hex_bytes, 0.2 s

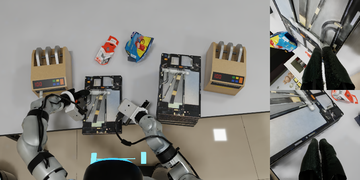R -27 883 327, -52 53 67, 59 -35 73, 0. L -189 887 373, 55 63 54, -74 67 -3, 1. Camera 944, 1 92 40, 100 -1 0

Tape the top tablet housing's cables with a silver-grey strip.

800800800800800800FFF800800800800800800FFF
